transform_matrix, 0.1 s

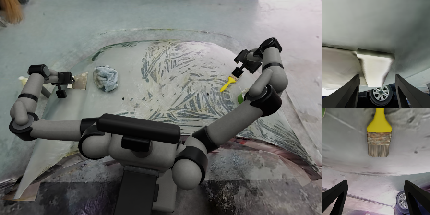R 605 -429 1082, 32 -17 -93, 57 82 5, 75. L 415 555 958, 42 3 -91, -25 97 -8, 47. Base. Camera -62 -57 1797, 43 5 -90, 16 -99 3
right matrix: -0.758 0.571 0.316 0.605 0.548 0.820 -0.168 -0.429 -0.355 0.046 -0.934 1.082; gripper: 0.075
left matrix: -0.871 -0.248 0.423 0.415 -0.258 0.965 0.034 0.555 -0.417 -0.080 -0.905 0.958; gripper: 0.047
base: 0.000 0.000 0.000

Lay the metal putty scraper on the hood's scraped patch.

right matrix: -0.758 0.570 0.317 0.604 0.546 0.820 -0.169 -0.430 -0.356 0.045 -0.933 1.088
left gripper: 0.048
